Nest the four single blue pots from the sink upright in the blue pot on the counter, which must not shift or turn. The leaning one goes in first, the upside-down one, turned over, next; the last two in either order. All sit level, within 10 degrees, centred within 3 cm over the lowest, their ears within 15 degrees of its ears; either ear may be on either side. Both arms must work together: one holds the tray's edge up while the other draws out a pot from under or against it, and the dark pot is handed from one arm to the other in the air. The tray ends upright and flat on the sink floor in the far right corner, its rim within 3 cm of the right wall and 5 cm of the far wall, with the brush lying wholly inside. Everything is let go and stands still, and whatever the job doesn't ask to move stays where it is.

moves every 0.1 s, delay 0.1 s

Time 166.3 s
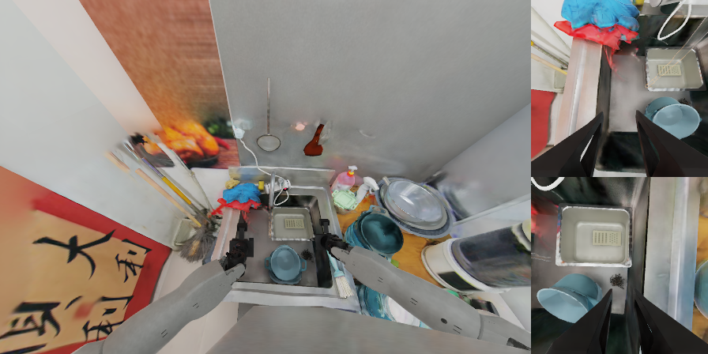C551 R570704309500590544600498503031e643620213 L474688303501583556600500499048e392629202 E500551

R516491465499497500500
R516493462498496500507e523473479
R516493463498496500506e522471480
R515494462499496500500
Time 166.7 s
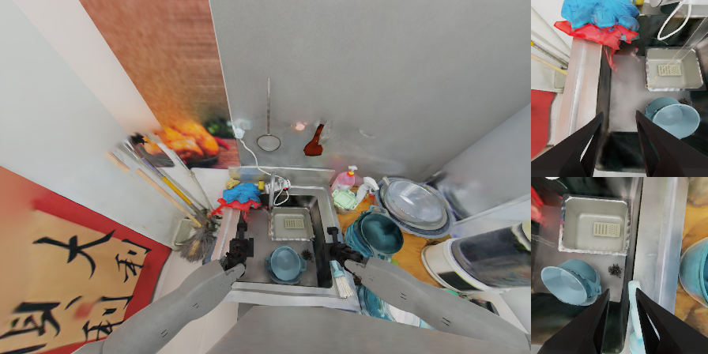C551 R576699297498590543600499507039e652610207 L474688303501583556600500499048e392629202 E500551

R509498474499497500500
R510498477499497499506
R507495479499497500506
R508495477499497500500
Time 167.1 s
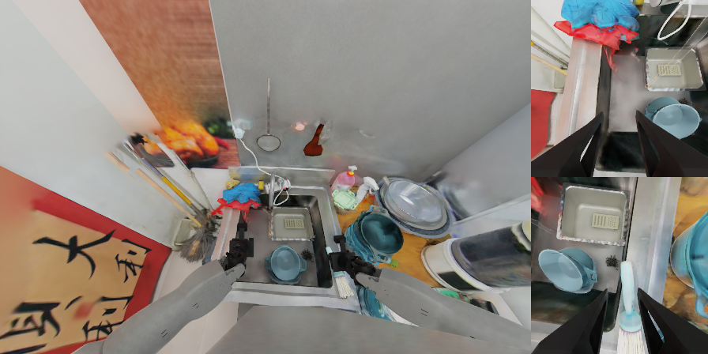C551 R580697287496590543599499511045e658601203 L474688303501583556600500499048e392629202 E500551

R510497479
R506498484499498500500
R503498486
R503498489
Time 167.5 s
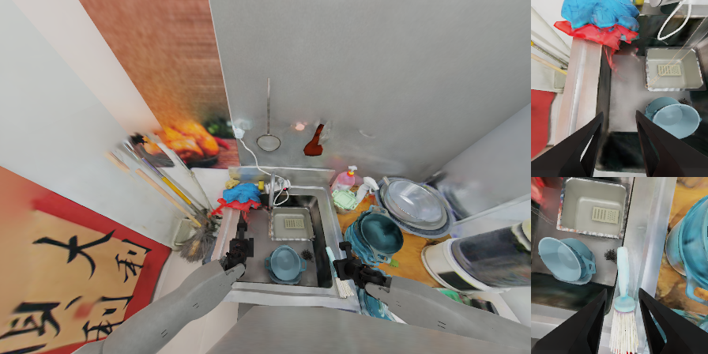C551 R583696280496591541599499513046e662594202 L474688303501583556600500499048e392629202 E500551

R503499491500499500500
R502499491
R501499491499498500500
R501499491
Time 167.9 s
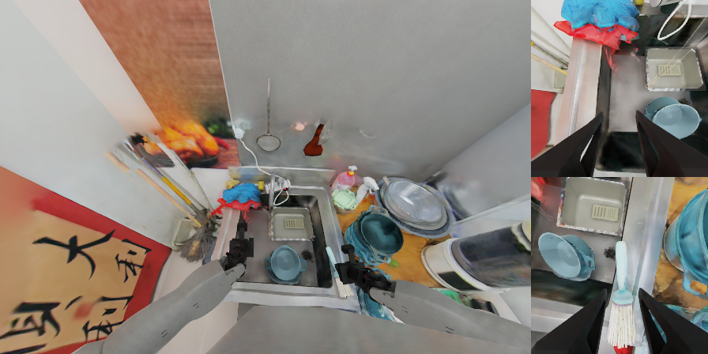C551 R584695277495591541599499514046e663590202 L474688303501583556600500499048e392629202 E500551

R501500494
R500500496
R498500498
R498500498
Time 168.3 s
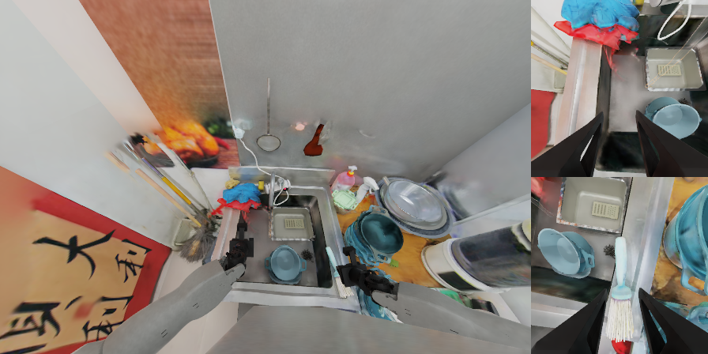C551 R585695276495591541599499515046e664589202 L474688303501583556600500499048e392629202 E500551

hold
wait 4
R500511504
R499521509500499500500
R498528512
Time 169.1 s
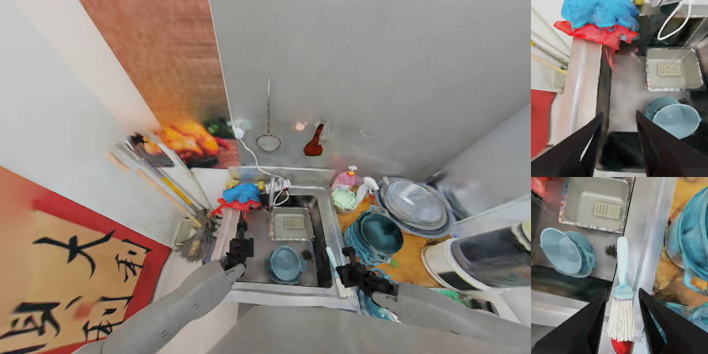C551 R585696276494591541599499516046e664590201 L474688303501583556600500499048e392629202 E500551

R497527513
R497519511
R498516509500499500500
R499515508
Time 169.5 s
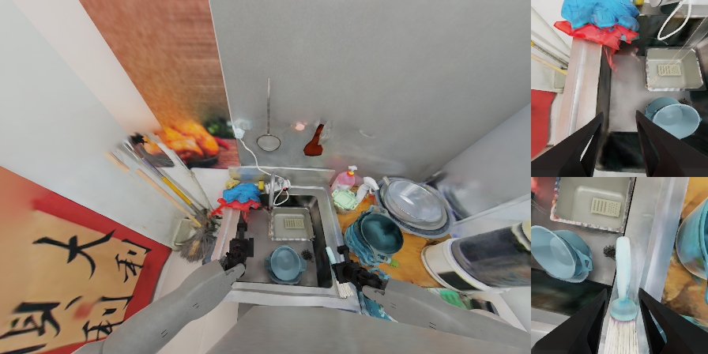C551 R584705279494591540599499517046e660598201 L474688303501583556600500499048e392629202 E500551

R500514508
R500511507
R498507504
R499506504
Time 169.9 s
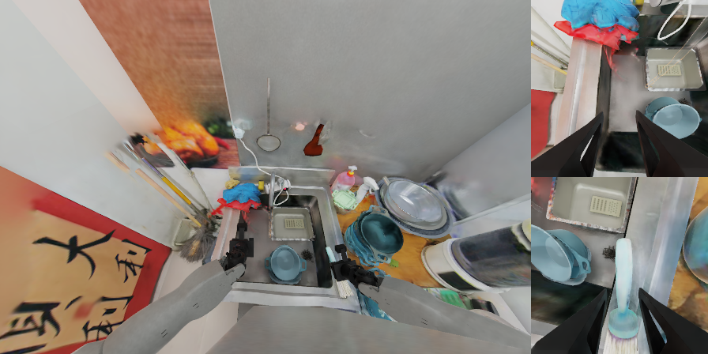C551 R584709281493591540598499518046e658601201 L474688303501583556600500499048e392629202 E500551

R500507504
R499509505
R499508504
R499506504500500500492
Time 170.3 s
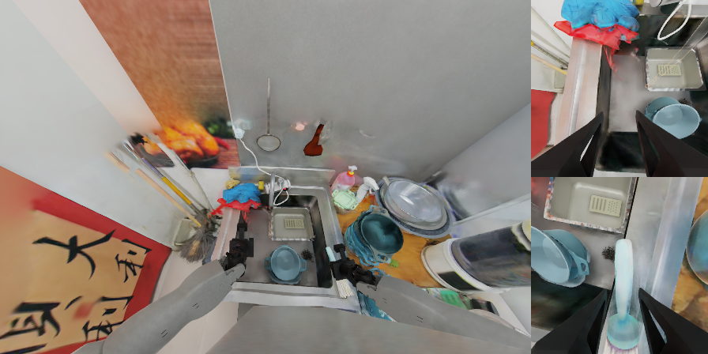C551 R584711282494591540598499518046e657603201 L474688303501583556600500499048e392629202 E500551

R500505503500500500492
R500504503500500500479
R500503502500500500484
R500502502500500500492
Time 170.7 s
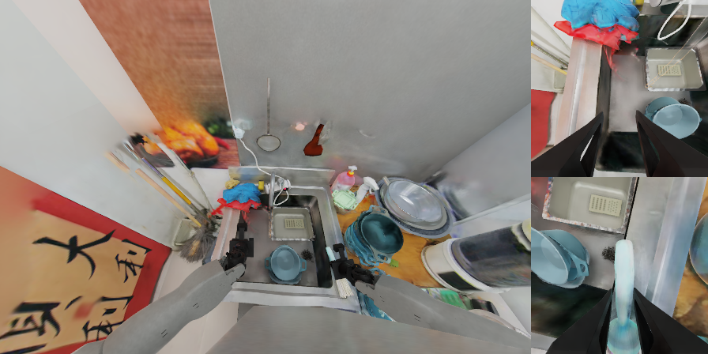C551 R583712283493591540598499518027e656604201 L474688303501583556600500499048e392629202 E500551

R499501501
R500501501
R500502501
R500502501500500500484
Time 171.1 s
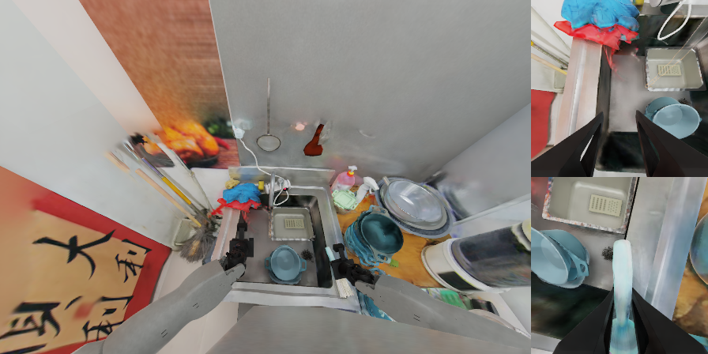C551 R583713283493591540598499518024e656604201 L474688303501583556600500499048e392629202 E500551

R500501501500501500484
R500501500500500500485
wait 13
R497494501
R495487503
R493481504
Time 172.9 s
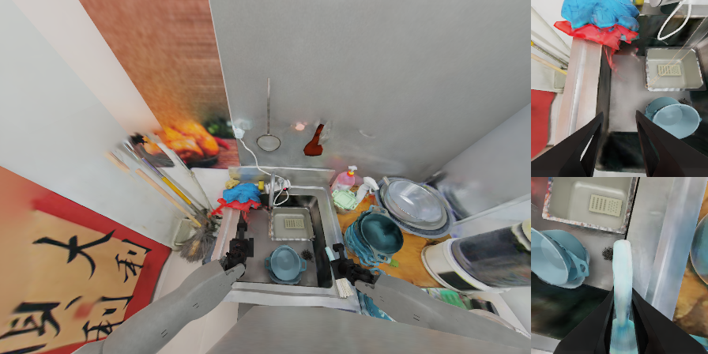C551 R583712283493591540598499518023e656604201 L474688303501583556600500499048e392629202 E500551

R492475507
R488475514
R483477518
R478482525
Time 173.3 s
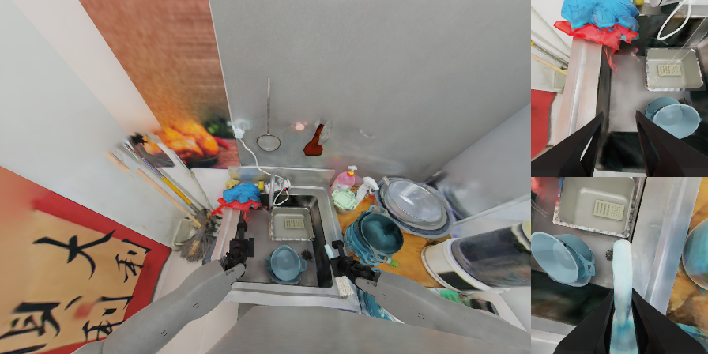C551 R580704285494592539598499518023e656603203 L474688303501583556600500499048e392629202 E500551

R471486529
R477492523
R478496525
R478500527501499500490
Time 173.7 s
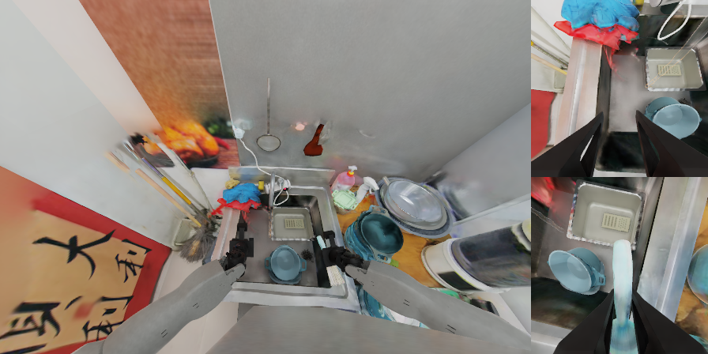C551 R570699293493591540598500519023e651611206 L474688303501583556600500499048e392629202 E500551

R477501531
R472502534501499501490e472532515
R472505532501498501490e472530517
R473508531501498501490
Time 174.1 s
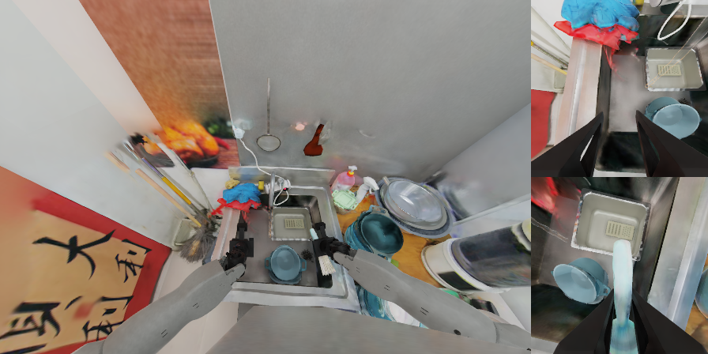C551 R562700304493592540598499520023e643620212 L474688303501583556600500499048e392629202 E500551

R477509533501497500490
R478512533501496500490
R479514532501495500490
R480516531501495500490e484509533
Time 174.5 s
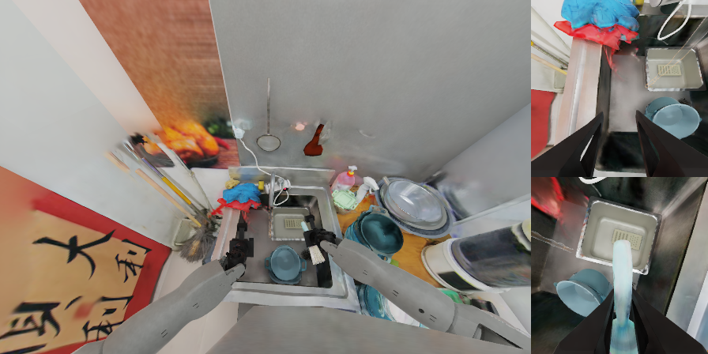C551 R554705315491591540597499525023e634628220 L474688303501583556600500499048e392629202 E500551

R481518530501494500490e486506535
R484519534501494500490
R494509527502497499490
R491509525502496500490
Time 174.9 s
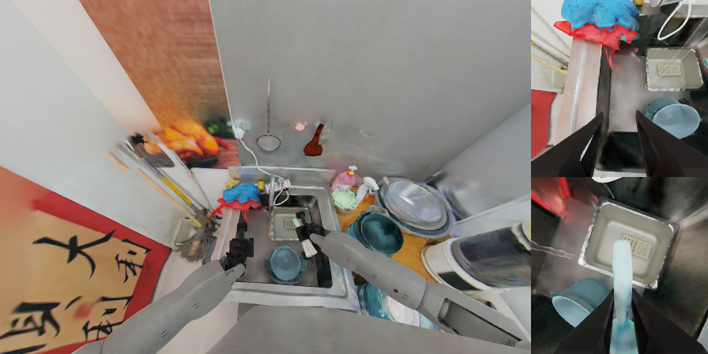C551 R547713324487592538594499533023e628631231 L474688303501583556600500499048e392629202 E500551

R485517523500494501490e489500530
R486525527500494499490e484501536
R489511525502496500490
R490508529503496500490
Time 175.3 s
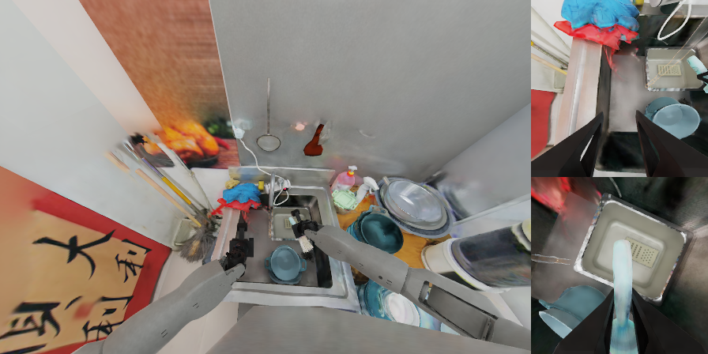C551 R543721330485592536592500540023e623631240 L474688303501583556600500499048e392629202 E500551

R487516527502494500490
R490526528501493499490
R486527525501491501490e479499531
R488527526502491501490e479498531
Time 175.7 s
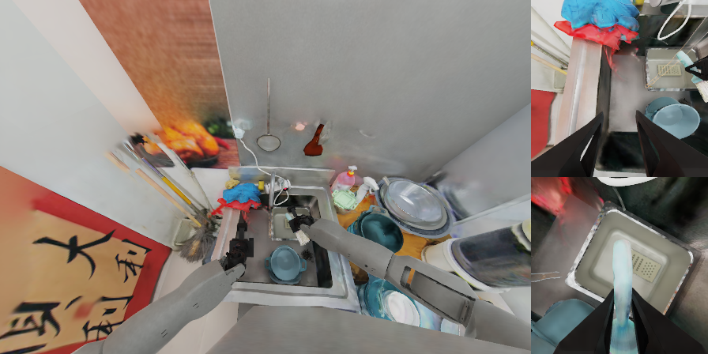C551 R540729339481591536588500548023e617632249 L474688303501583556600500499048e392629202 E500551

R492525528502491500490
R496527526503491500490
R496529522503490501490
R497530517502490501490
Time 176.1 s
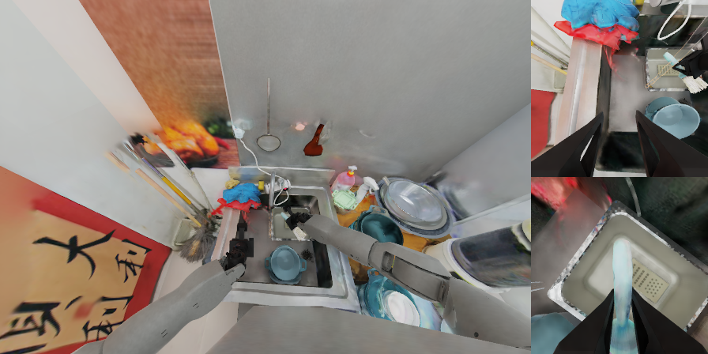C551 R536740347474590535580500560023e608632259 L474688303501583556600500499048e392629202 E500551

R497532514501490500490
R497533513502491501490
R496522513502494501490
R495519509501495501490
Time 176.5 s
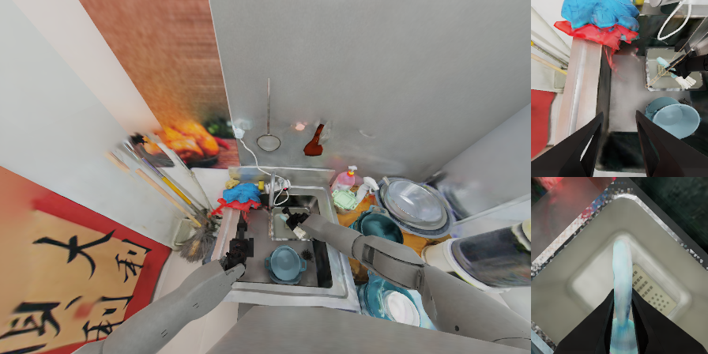C551 R537754351469589532571500570023e597633265 L474688303501583556600500499048e392629202 E500551

R494518506500495501490
R499517507
R497514504500498500490
R497512503
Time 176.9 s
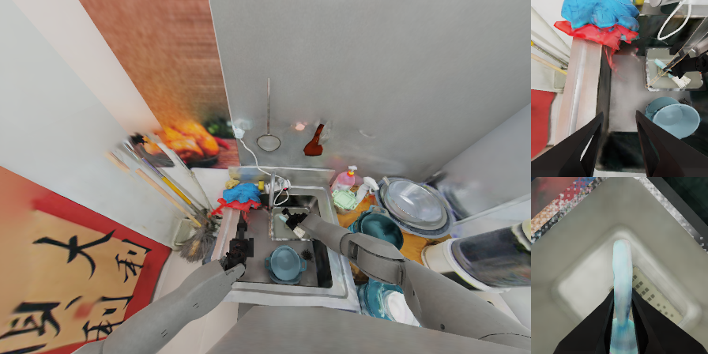C551 R537760353466589530568501574023e586634268 L474688303501583556600500499048e392629202 E500551

R496510502500498501490
R496507502
R498507502
R498507503
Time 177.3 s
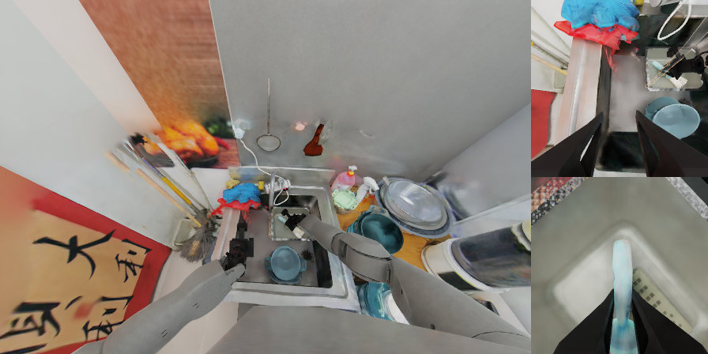C551 R536764353465589529566502575023e577635269 L474688303501583556600500499048e392629202 E500551

R497507502500499500490
R495505502
R494503503
R495503503500499501490
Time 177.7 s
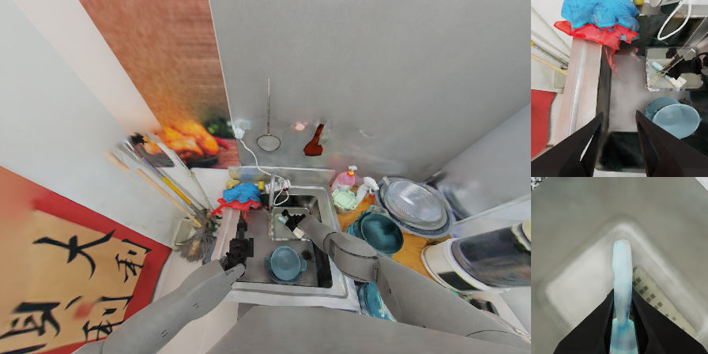C551 R537767353464589528566502575023e569635269 L474688303501583556600500499048e392629202 E500551

R497502502500499500514e484502502
R498502502e492502501
R501501502
R499501502501500500491
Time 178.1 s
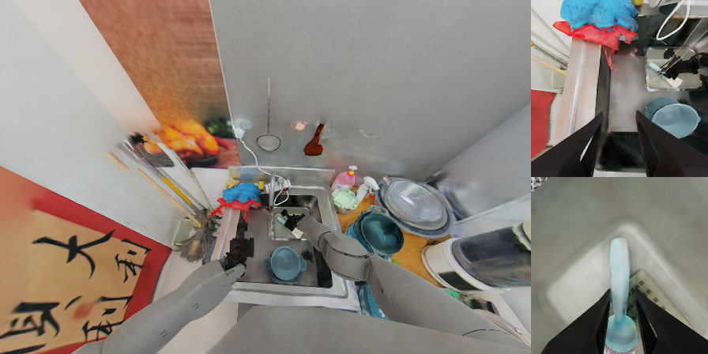C551 R536767353464589527565503576035e563635270 L474688303501582557600500498048e392629202 E500551

R501501501501500501490e494501500
R506502501500501499494e491500500
R499502499e495501500
R496504495e497501499
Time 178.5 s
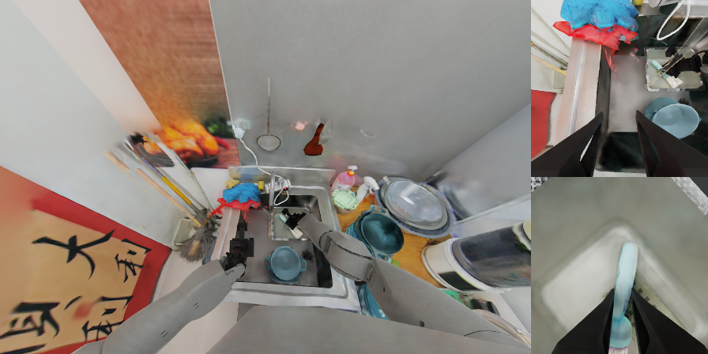C551 R538766355464589529565501576025e563635270 L474688303501582557600500499048e392629202 E500551

R495503496
R496502498500500501521
R497501500501500501521e498499502
R497500502501500500513
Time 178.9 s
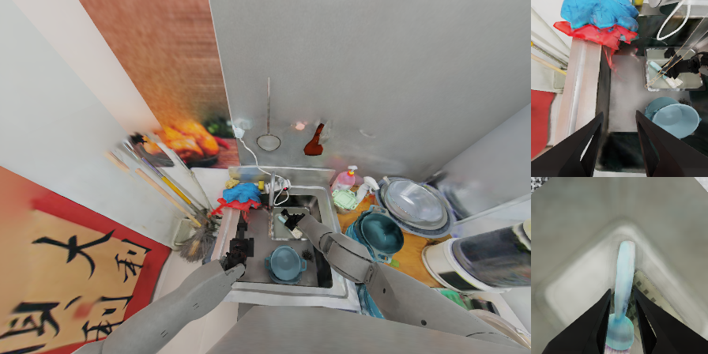C551 R536767354464589528565502576039e563635269 L474687303501582557600500499048e392629202 E500551

R498499502
R497498503
R497500501e497499503
R504503498e494498503
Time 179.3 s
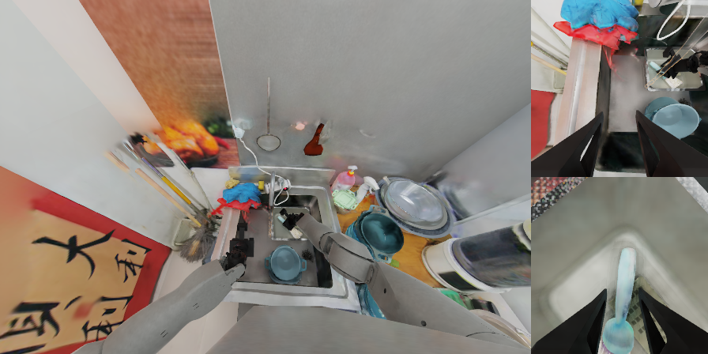C551 R535766355463589529564502577046e563635269 L474687303501582557600500499048e392629202 E500551

R501502499500500500507
R497501499500500501507e500499502
R500502498e500499503
R500499503
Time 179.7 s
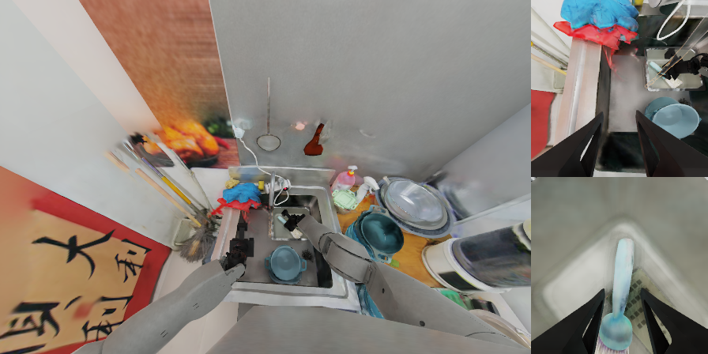C551 R537767353464589528565502576053e562635269 L474687303501582557600500499048e392629202 E500551

R500497506
R501498505
hold
R501502498
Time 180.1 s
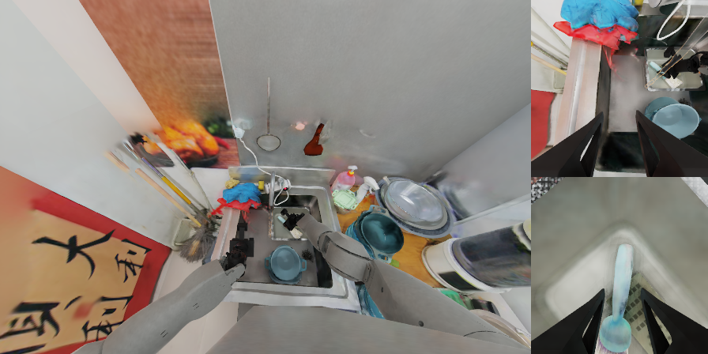C551 R536766355464589529565502576053e562635270 L474687303501582557600500499048e392629202 E500551

R501502498
R501502499
R501502499
Re503501501
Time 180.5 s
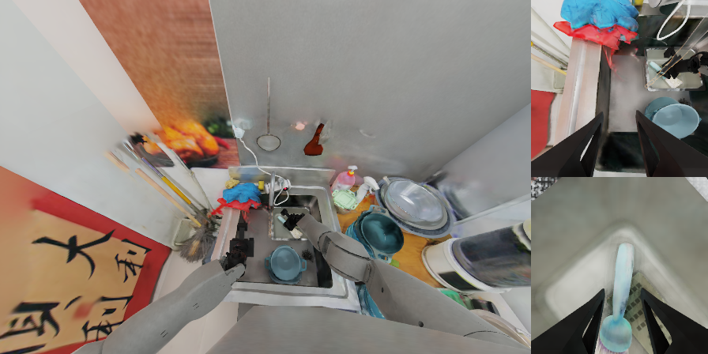C551 R537767354464589529565502576053e562635270 L474687303501582557600500499048e392629202 E500551

R496499501e505501500
R497499501e506501500
R500499502
R502498504
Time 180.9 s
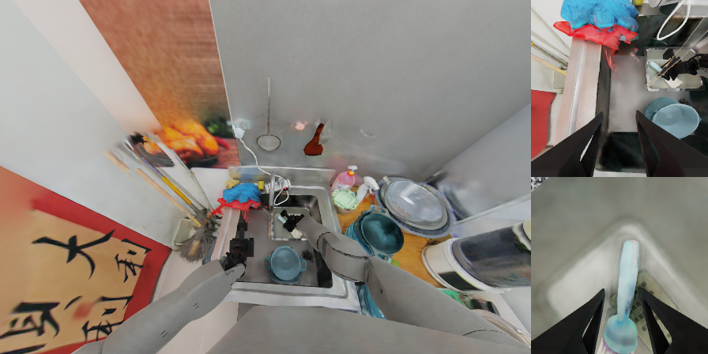C551 R534767353463589528564503577053e562635269 L474687303501582557600500499048e392629202 E500551

R507501503e499500501
R505503498e496501500
R500502498
R492500499
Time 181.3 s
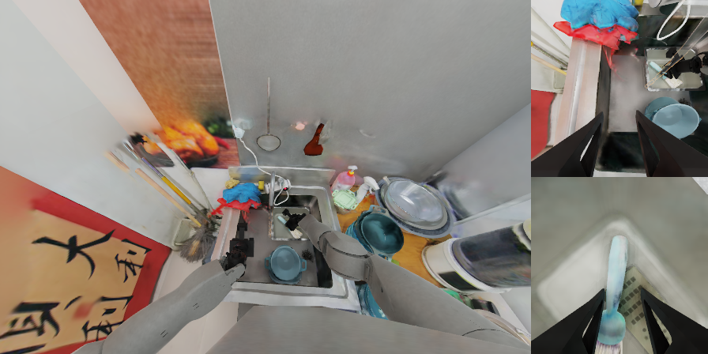C551 R538767355465589529565501576053e563635270 L474687303501582557600500499048e392629202 E500551

R496501498
hold
R503501500
R505502500e496501500
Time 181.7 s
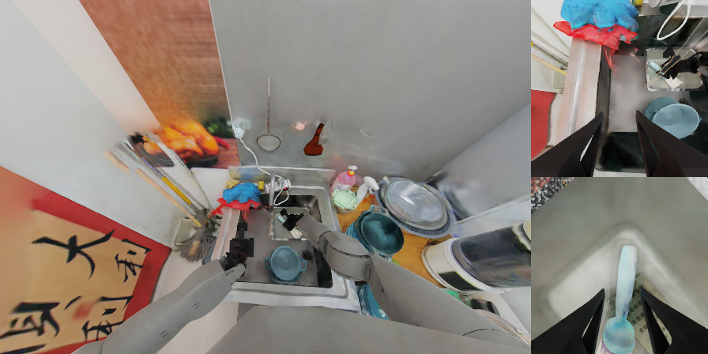C551 R534766354463589528564502576053e563635270 L474687303501582557600500499048e392629202 E500551

R502502500e494500500
R500502498
R495501498
R496498502
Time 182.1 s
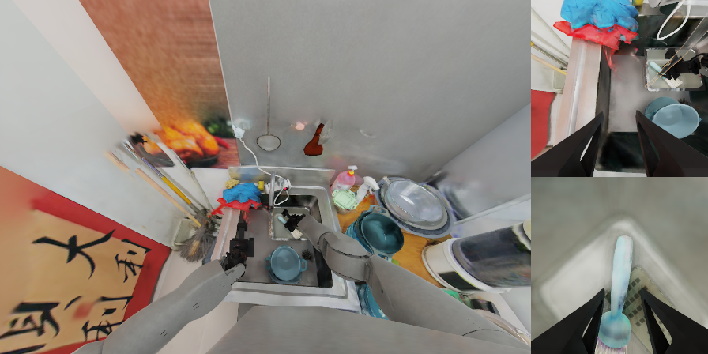C551 R537767353464589528565502576053e563635270 L474687303501582557600500499048e392629202 E500551

R501499502
R503501500e496500501
R505502500e492500501
R501502498e493500500
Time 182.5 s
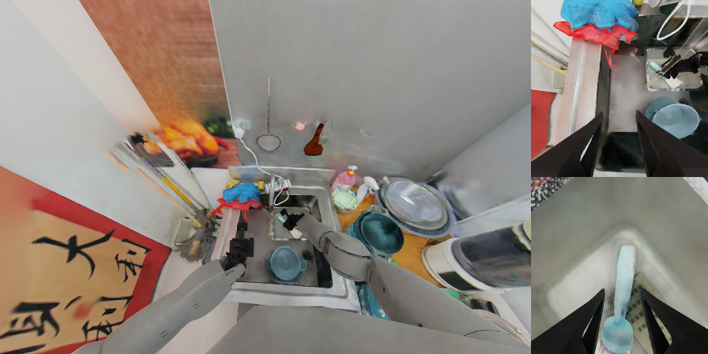C551 R536766355464589529565502576053e564635270 L474687303501582557600500499048e392629202 E500551

R497504495
R495503495e497501500
R497501499e500500501
R501498504
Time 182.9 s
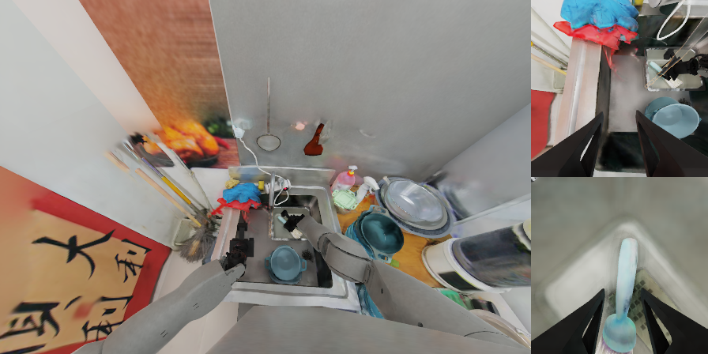C551 R535767352464589528565503576053e562635269 L474687303501582557600500499048e392629202 E500551

R506497508
R509499505
R503500502
Re499500502
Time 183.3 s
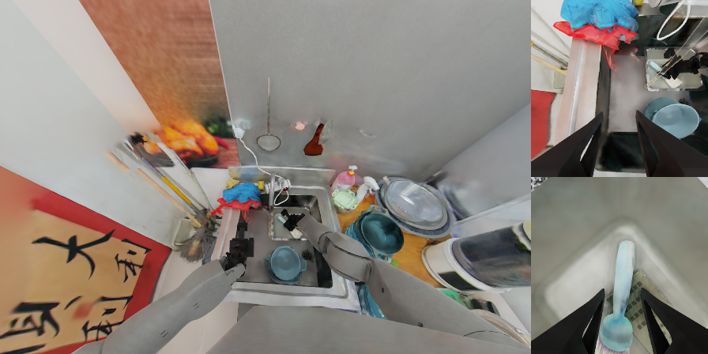C551 R536766354464589528565502576053e562635270 L474687303501582557600500499048e392629202 E500551

hold
R497501499
R498502498
hold
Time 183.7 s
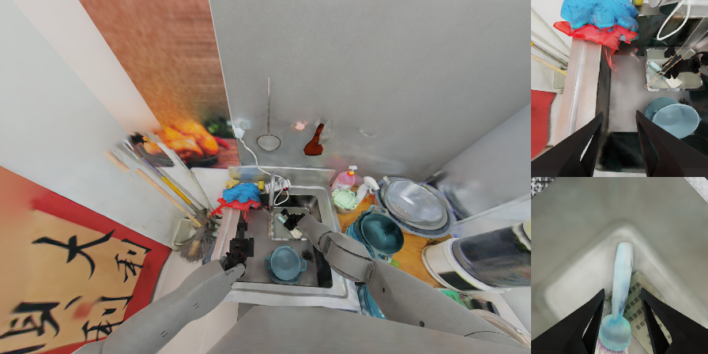C551 R536766354464589529565502576053e563635270 L474687303501582557600500499048e392629202 E500551

hold
hold
hold
hold
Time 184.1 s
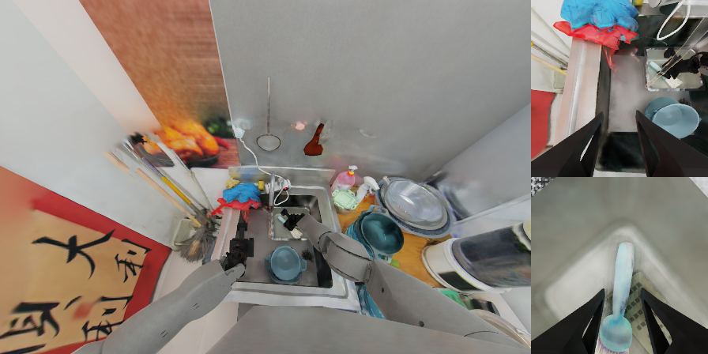C551 R536766354464589529565502576053e563635270 L474687303501582557600500499048e392629202 E500551

R500498500
R501493499
R504487497
R513484495500502499500
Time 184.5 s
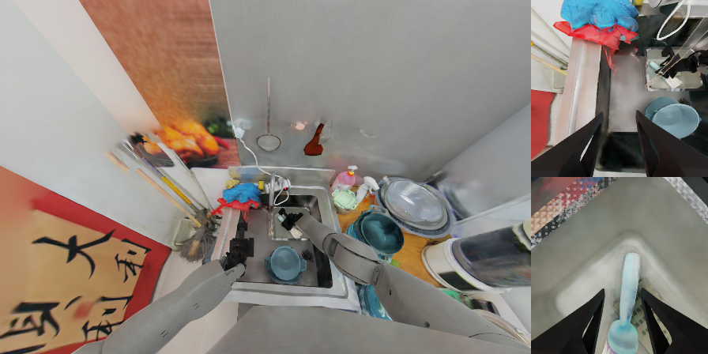C551 R532763354462588528564503577053e571636268 L474687303501582557600500499048e392629202 E500551

R513488495
R509482493499504500500
R502472491499508500500
R496463488500511500500
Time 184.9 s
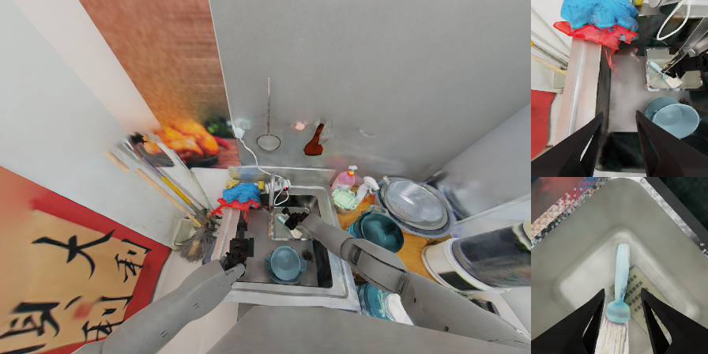C551 R536756353466589530568502573053e588637262 L474687303501582557600500499048e392629202 E500551

R503462483500514499500
R507463476499516499500
R510464470498516499500
R509463466498516499500
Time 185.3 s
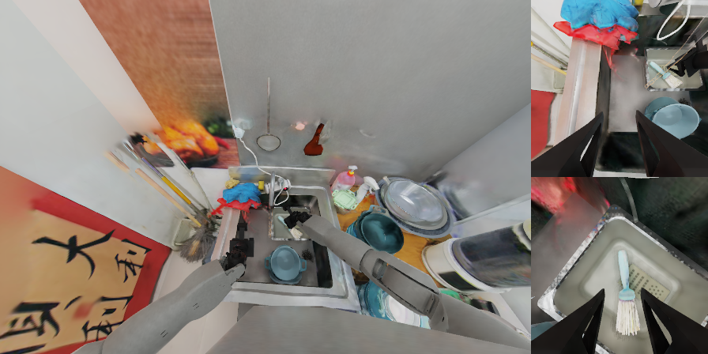C551 R536739349474589537582500557053e603638250 L474687303501582557600500499048e392629202 E500551

R509463465498514499500
R510464463499513499500
R509471467499510499500e521499469
R507476471498508500500e520496478
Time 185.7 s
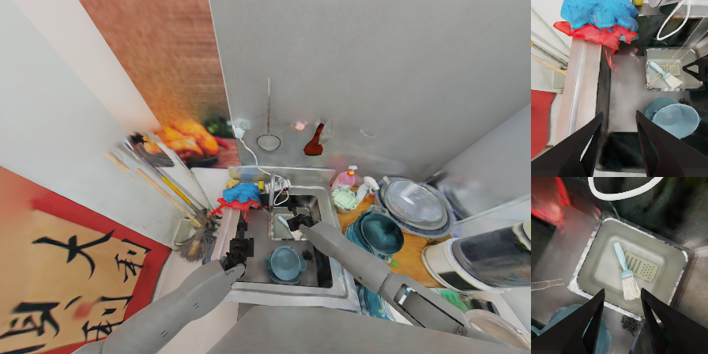C551 R540723338484590541592499538053e611640235 L474687303501582557600500499048e392629202 E500551

R504486485499504500500
R506494498
hold
hold
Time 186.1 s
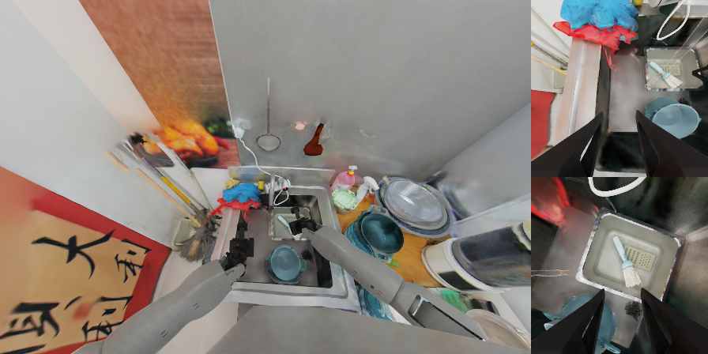C551 R542718332486590541594499533053e615639229 L474687303501582557600500499048e392629202 E500551

hold
hold
hold
hold
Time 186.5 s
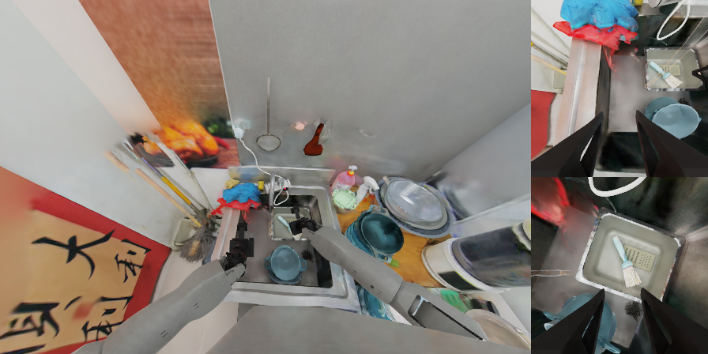C551 R542718332486590541594499533053e615639229 L474687303501582557600500499048e392629202 E500551

hold
hold
hold
hold
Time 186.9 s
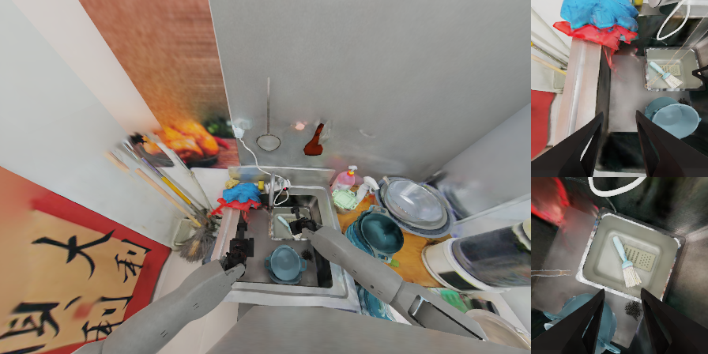C551 R542718332486590541594499533053e615639229 L474687303501582557600500499048e392629202 E500551

hold
hold
hold
hold
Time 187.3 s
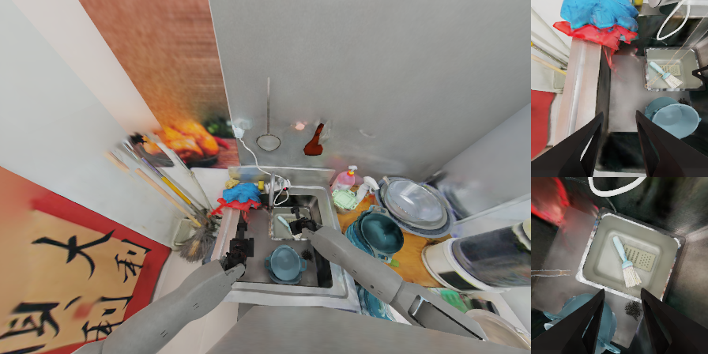C551 R542718332486590541594499533053e615639229 L474687303501582557600500499048e392629202 E500551

done
